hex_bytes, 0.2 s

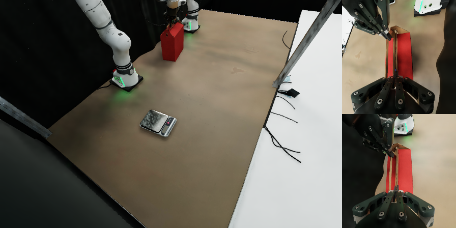R -32 488 1250, -11 91 40, 91 26 -34, 4. L -11 495 1385, 10 91 -40, -90 26 36, 3. Camera 771, -5 80 60, 100 6 0

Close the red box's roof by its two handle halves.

7E580784D800800800FFF7F280882A800800800FEF
